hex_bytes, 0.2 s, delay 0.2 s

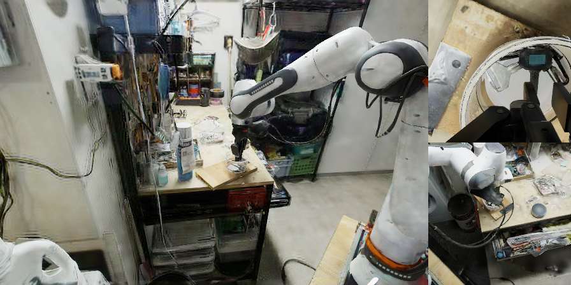R 115 482 819, -3 100 -9, -50 -9 -86, 20. Camera 560, 0 44 90, 100 -1 0

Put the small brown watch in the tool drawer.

7FB807833800800800C6F
